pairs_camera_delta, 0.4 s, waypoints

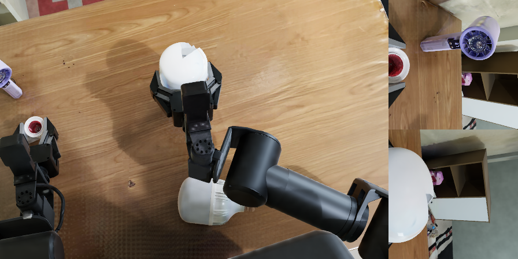R -24 -124 967, -19 -84 51, 98 -17 8, 96. L -334 -3 1017, -21 -73 66, 97 -22 6, 44. Camera 1044, 0 -24 -97

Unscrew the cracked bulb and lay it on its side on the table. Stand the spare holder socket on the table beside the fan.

R: position x=-7 y=+4 z=+8 rotation rx=-0.1 ry=-0.2 rz=-0.2 grip=-41 | L: position x=-25 y=-2 z=+4 rotation rx=+0.5 ry=-0.7 rz=-2.0 grip=-44
